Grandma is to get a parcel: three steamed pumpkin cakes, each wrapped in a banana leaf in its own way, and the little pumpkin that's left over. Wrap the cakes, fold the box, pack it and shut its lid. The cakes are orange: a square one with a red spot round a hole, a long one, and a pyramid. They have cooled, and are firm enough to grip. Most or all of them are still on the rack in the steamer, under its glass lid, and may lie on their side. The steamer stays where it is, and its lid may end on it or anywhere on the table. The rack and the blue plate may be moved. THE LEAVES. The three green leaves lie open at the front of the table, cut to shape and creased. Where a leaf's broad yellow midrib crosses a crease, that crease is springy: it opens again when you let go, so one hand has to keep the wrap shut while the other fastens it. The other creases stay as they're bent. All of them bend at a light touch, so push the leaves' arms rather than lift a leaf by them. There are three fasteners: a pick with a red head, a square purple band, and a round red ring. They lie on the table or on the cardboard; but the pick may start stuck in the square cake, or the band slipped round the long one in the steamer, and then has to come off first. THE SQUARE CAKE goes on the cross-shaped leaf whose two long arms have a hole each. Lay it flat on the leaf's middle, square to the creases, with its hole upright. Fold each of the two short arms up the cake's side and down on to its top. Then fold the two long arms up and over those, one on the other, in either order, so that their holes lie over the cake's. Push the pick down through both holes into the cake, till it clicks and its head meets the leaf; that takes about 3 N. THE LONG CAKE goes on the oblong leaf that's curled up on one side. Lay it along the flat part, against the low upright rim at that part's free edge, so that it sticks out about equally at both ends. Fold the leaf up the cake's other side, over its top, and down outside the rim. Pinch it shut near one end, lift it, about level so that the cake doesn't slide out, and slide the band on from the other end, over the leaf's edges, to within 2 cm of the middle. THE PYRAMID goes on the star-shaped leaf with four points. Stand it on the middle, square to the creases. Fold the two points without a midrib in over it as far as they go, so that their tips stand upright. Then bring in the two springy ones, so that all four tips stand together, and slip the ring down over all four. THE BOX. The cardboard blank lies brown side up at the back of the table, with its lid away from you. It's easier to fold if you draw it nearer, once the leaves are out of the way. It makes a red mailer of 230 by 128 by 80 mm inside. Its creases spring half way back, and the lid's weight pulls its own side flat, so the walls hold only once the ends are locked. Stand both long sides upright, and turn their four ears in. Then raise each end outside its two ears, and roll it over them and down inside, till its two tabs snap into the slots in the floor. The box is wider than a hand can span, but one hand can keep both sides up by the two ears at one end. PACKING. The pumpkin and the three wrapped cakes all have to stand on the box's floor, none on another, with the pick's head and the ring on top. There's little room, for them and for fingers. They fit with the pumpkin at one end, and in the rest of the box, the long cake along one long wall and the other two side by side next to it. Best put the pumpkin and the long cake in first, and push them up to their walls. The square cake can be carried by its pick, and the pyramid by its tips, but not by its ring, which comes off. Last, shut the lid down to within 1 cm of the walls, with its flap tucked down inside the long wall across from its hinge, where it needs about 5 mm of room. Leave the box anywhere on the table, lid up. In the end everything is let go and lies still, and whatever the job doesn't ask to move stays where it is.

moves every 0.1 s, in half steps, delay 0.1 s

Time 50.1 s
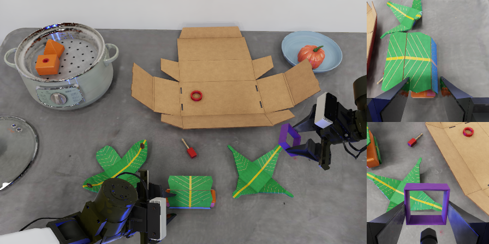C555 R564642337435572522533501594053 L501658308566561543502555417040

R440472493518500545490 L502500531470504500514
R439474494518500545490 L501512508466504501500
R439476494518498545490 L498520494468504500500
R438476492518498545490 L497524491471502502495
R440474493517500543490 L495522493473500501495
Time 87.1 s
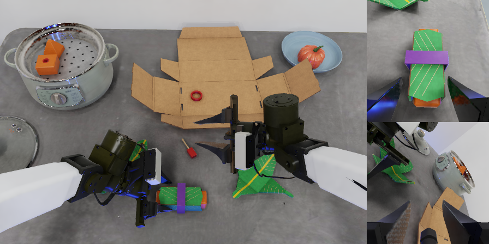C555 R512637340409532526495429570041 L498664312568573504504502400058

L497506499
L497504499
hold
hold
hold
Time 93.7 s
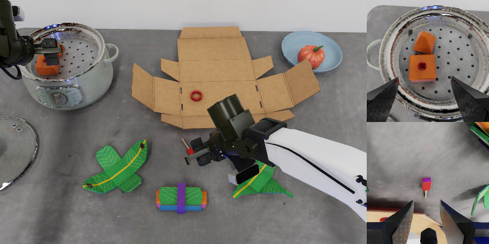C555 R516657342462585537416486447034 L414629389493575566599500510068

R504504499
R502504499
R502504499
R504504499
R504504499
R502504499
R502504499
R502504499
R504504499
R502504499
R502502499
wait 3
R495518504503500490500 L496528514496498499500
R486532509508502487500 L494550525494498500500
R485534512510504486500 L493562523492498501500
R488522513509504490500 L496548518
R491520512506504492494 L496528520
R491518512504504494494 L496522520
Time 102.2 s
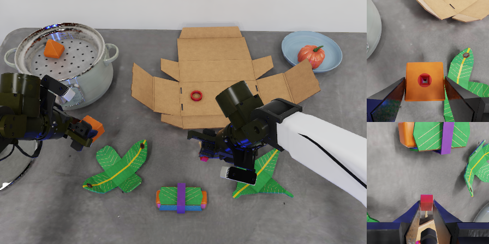C555 R517650333456589516411455503016 L451642344537580548583496444050

R497482492488514513490 L535504467513518500490
R499482490486516513490 L544508455510520499490
R497482492491510512490 L529496475512514498490
R497486492491508510490 L526492483512512498490
R499488492488510508490 L526494483512512498490
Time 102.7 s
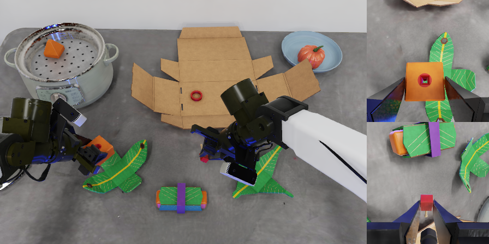C555 R517648332452587512415450516016 L457648334542579545576496435050

R499486492490510508490 L526496478510514499490
R498486494493508509490 L523494486512512498490
R497484497494506508490 L520490491512510498490
R497486497496504506490 L518486496512508498490
R497488497498504505490 L515484499512508498490
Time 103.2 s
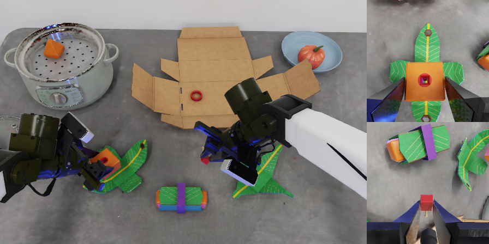C555 R518648330449586508418449525016 L461652328545579542572496430050

R497486499498504505490 L515486499510506499490
R497488499498502505490 L511484502510506499490
R498484494491508510490 L508480506510504499490
R497480491484514514490 L506478511512502498490
R497480491484514514490 L506480511510502499490
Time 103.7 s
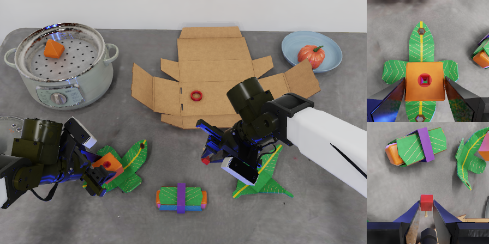C555 R518647330447585506420448532016 L463652326546579541570497429050

R497484492491508510490 L504480511510502499490
R496486495498504505490 L504480511510502499490
R497488497 L504480511509502497490
R497490497 L504480511510502499490
R497492497 L506480511510502499490
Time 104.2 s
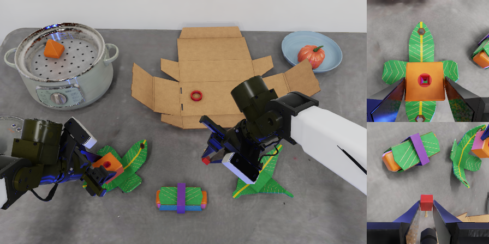C555 R518646329444583504424448539016 L463652326546579541570497429050

R497492497 L506480511510502499490
R497490499 L504480511510502499490
R496490499 L503480509510502499490
R496492499 L503480509510502499490
R496494499 L504480511510502499490
R496494499 L504480511510502499490
R496494499 L504480511510502499490
R496492499 L504480511510502499490
R496492499 L504480511510502499490
R497494499 L504480511510502499490
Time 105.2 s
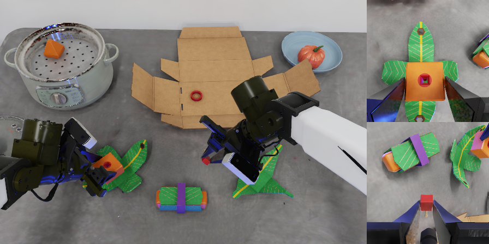C555 R518646329444583504425448539016 L463652326546578542570497429050

R497494499 L503484509508502497490
R497494499 L502490506
R497496499 L503494501
R497496499 L501496502
R498496501 L501496502
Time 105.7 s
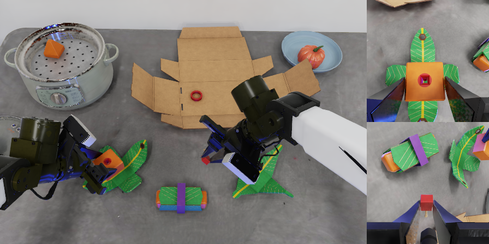C555 R518645329444583504425447539016 L463651327547577544569499428050

L503496501
L501496502
L501496502
L501496502
L500496500
R501492496489506506490 L508524510
R501486491480514509490 L514552521
R503488490480516509490 L514550521
R502486489476518510490 L510538518
R504482486470522512490 L508532518
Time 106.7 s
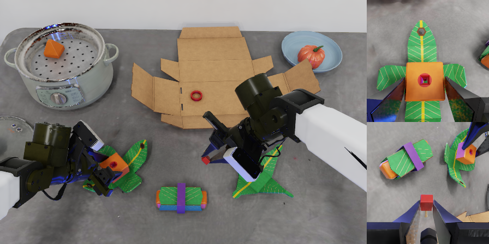C555 R518643327440580500431447550016 L465659329548577543568498427050

R505480485465524514490 L506534511
R504476486465524514490 L503528508
R504476486465524514490 L502514506
R503474484463524515490 L499504504
R504474486463524515490 L499500504502498499514
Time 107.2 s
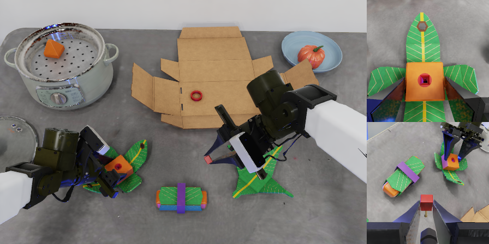C555 R519639324431572493448457574016 L466665331548576544568499427050

R504474486462524513490 L499500503500498500512
R504472488462522513490 L499476498500498500509
R505472490464520513490 L498458494
R502480493475514509490 L497468492
R502484493481510507490 L495484480490498508518
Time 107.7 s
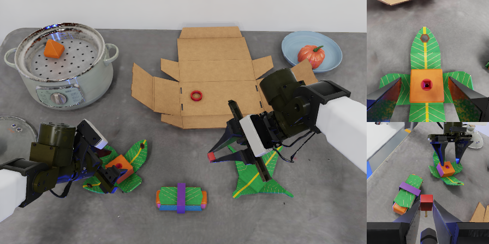C555 R520633322422561487466476591016 L467659332548574546568501427060

R502484495483510506490 L495488474487498511518
R503484497483510506490 L495484474488498513510
R501486497487508505490 L494490477487496511500
R501490497489506506490 L493494479489496510500
R501492497493504505490 L492498484492496507500
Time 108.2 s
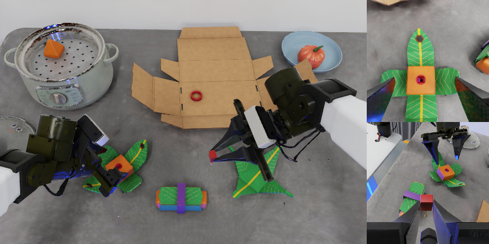C555 R520630321419556485473486595016 L467654328544580542568501427078

R503490497489506504490 L494502489496498506500
R502488495483508506490 L495504493
R502484495481510507490 L497504497
R502482495481510507490 L497504497
R503490497489506504490 L497504497
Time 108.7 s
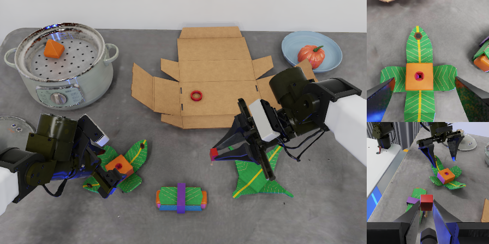C555 R520627320416551484479496598016 L466653327542581541569501427078

R502496499 L497504497
L496506495
L496506495
L496506495
L497504497
L497504497
L497504497
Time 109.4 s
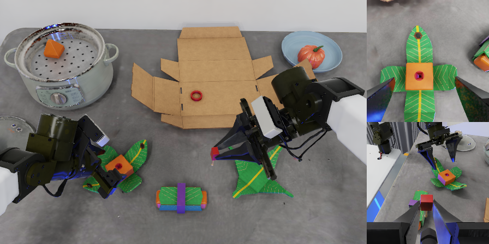C555 R521626320415550484481499598016 L466653327542581541569501427078

L497504497
L497504497
L497502499
hold
L497502499
L497504497
L497504497
L497504499
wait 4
L523518492505498507506
L545534484510496511506
L547532488512496511500
L522524503520494516500
L507522508529496522500
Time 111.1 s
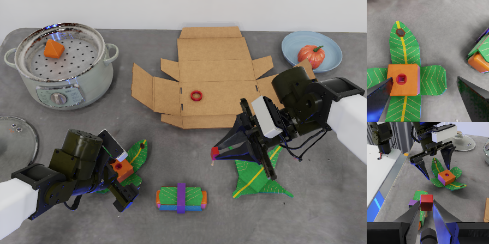C555 R521626320415550484481499598016 L473660324535583544568510428083

L501524508533498527500
L501522510535498528500
L489510523522498515500
L478500533510498503500
L478494533494500489500
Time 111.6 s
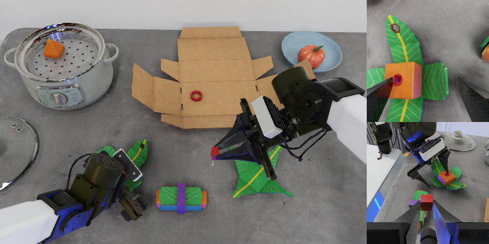C555 R521626320415550484481499598016 L471666325520578560566535433083

L485498524482502479500
L491500512474504473489
L495502504469504471490
L495500504472504474475
L491500505477504476480
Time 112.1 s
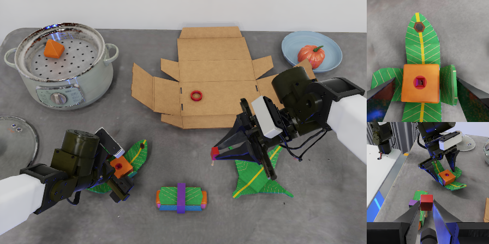C555 R521626320415550484481499598016 L467665331535582545571508430066

L496500501487504486489
L501500497494502494500
L503484497490502489500
L503470497481502481500
L504462494474502475506
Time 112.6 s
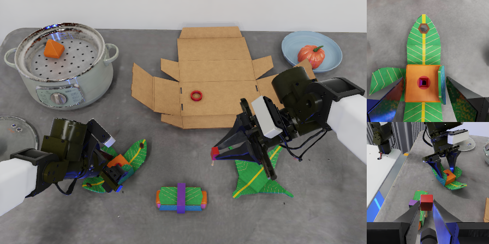C555 R521626320415550484481499598016 L466663332543582538571496429055

L505464490472502474506
L484480508482502485520
L464496530495502498517
L463506532497502497517
L471508527493504492509
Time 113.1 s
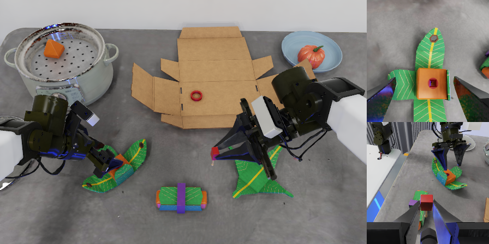C555 R521626320415550484481499598016 L461657337551581529570479432079

L488512513483506483505
L498514501477504476500
L504514494473504471500
L502512495472504469500
L502512495472502469500
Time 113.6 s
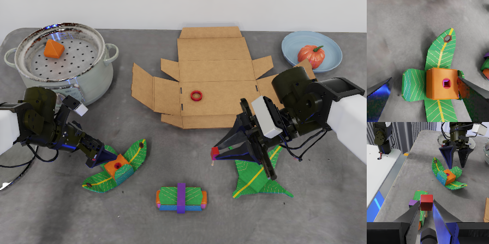C555 R521626320415550484481499598016 L459661340565575515564457437084

L502512495473502471500
L515506482483502481500
L527500469492502490500
L534492469502502499500
L530488477510502505500
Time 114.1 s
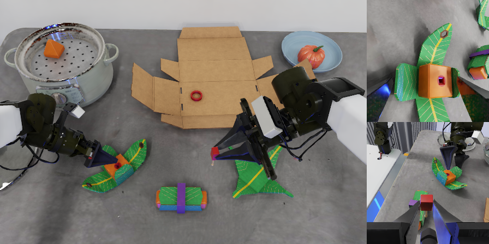C555 R521626320415550484481499598016 L462662336573568506558443442084

L525490481518500515500
L521492482519500519500
L517492488519500517500
L507502495519498519496
L502510499522498522500
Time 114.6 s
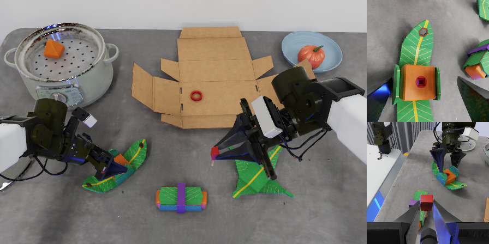C555 R521626320415550484481499598016 L466661332565575515564458435084

L501512504525498523493
L499510504525498523494
L500510506525500523492
L500510506528500524495
L499510504525500523484
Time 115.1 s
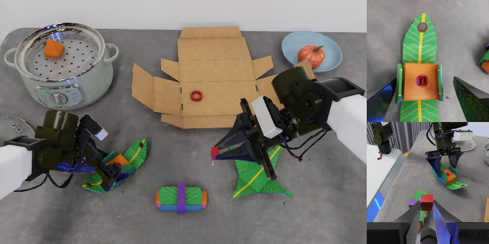C555 R521626320415550484481499598016 L466664331550582530569484429073

L500508506524498521486
L502504506515498512481
L501500504506500504487
L501498502502500499490
L501498502502500499490
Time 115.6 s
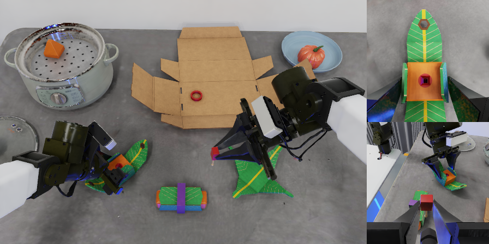C555 R521626320415550484481499598016 L466665331540583540570500429058

L501500502502500499490
hold
hold
hold
hold
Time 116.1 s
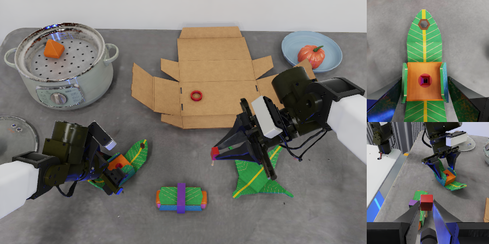C555 R521626320415550484481499598016 L466665331540582540570500429058

hold
hold
L501488497500496500490
L502476493500492500490
L506478475500478500490
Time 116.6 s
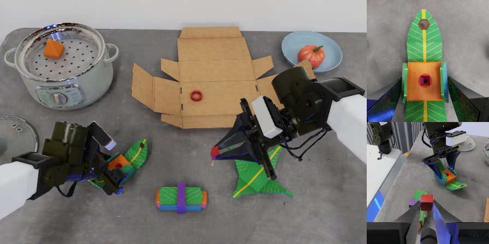C555 R521626320415550484481499598016 L466664331539582541571501430058

L510488463499466498490
L510496456499458498490
L508494463501456497490
L507492466503454497490
L506492464501452497490
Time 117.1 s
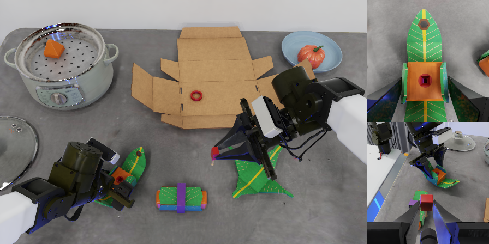C555 R521626320415550484481499598016 L469663321527583549586501450057

L506492462501452497490
L503494461501452497490
L501496460501452497490
L499496460502452499490
L499494460502450499490
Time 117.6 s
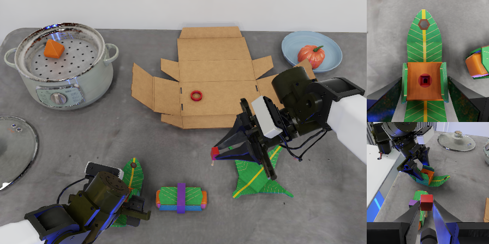C555 R521626320415550484481499598016 L472662310511583555598500480057

L499494460502450499490
L497496461503450501490
L495498461503452501490
L490506478504466501490
L489514493505482502490
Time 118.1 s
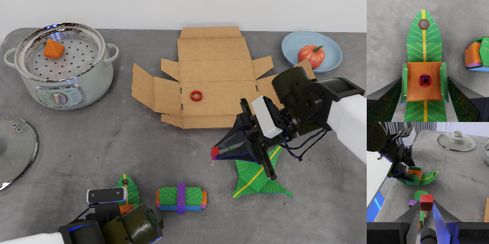C555 R521626320415550484481499598016 L474663300494584554599499513057

L491508503506492504490
L494498506507498502490
L492496503503498501514
L494498502503498503509
L494498502501498504505
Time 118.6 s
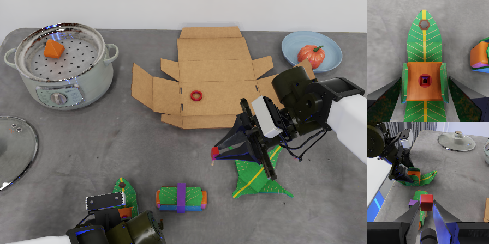C555 R521626320415550484481499598016 L473665300491583556598499518063

L494496500
L492496501
L492498501
L492488501
L492476501
L491472499
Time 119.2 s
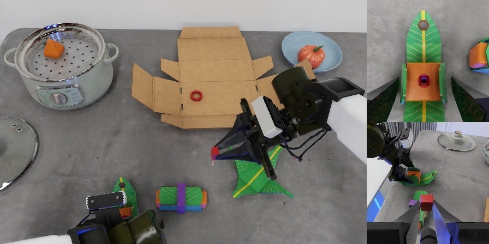C555 R521626320415550484481499598016 L474663300491583556598498518066

L489472500
L489484498500500506480
L489494498502500506480
L491498499501500504472
L492498501501500504481
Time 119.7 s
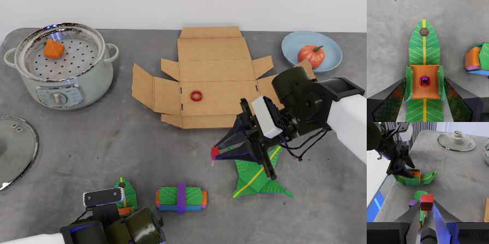C555 R521626320415550484481499598016 L473660300491583556598499518044

L494506500501500504488
L494516500
L494512502
L494502502
L494472500
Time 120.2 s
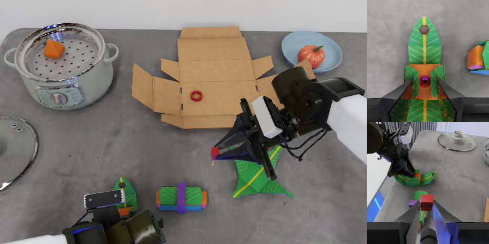C555 R521626320415550484481499598016 L473662300491582556598499518027

L491444499
L485448501501510502506
L478468499501522504506
L480486498501534504508
L488492502503542501505
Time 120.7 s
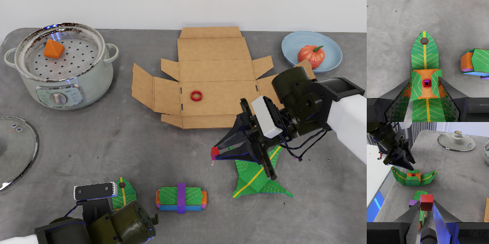C555 R521626320415550484481499598016 L471653300499582558600496508035

L492494503504544501507
L495494504504546501505
L495494504506546500507
L496494501506546498505
L496494501506546498507
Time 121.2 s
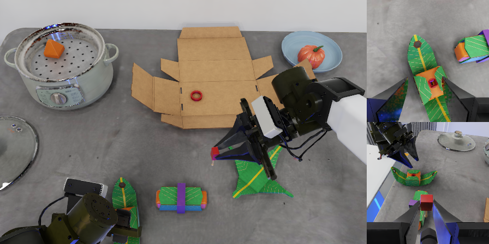C555 R521626320415550484481499598016 L469653301520580557596493475045

L496494501506546498505
L496494499506548498507
L496494499506548498505
L497494499506548498507
L497494499507548495505
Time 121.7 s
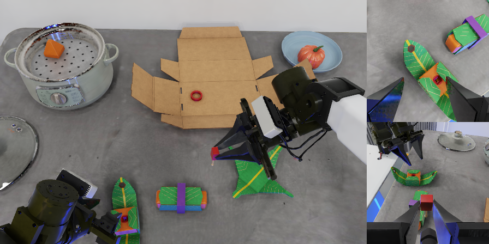C555 R521626320415550484481499598016 L467652302538578550585492447055

L497496497507548495507
L498496494505548496505
L497496492505548496507
L497496492505548496505
L497496492505550496507
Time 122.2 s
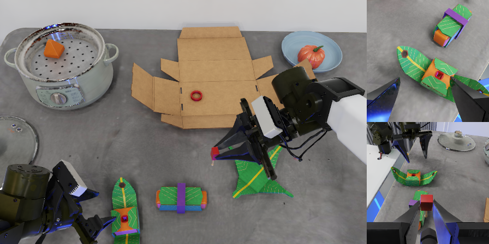C555 R521626320415550484481499598016 L465652302555575537562492422065

L497496492504550494505
L497496491504548494507
L496494489504548494505
L494494489504548492507
L496494489504546492505
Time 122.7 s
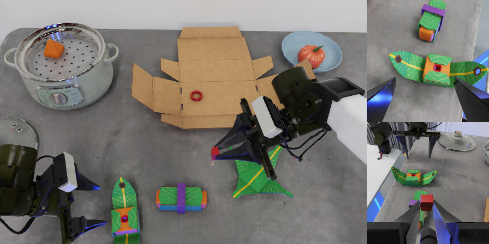C555 R521626320415550484481499598016 L463652303567572515528493404077

L495494487504546492506
L495494487504546492500
L499494485502530493500
L503494484500514494500
L504492488498504494500
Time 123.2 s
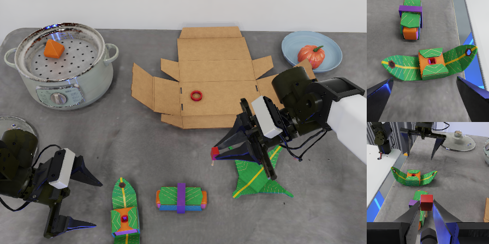C555 R521626320415550484481499598016 L461652302571571498502496400083

L504492492
L504492492
L506494492
L506494492494500496500
L506494492494500496500
L506494492
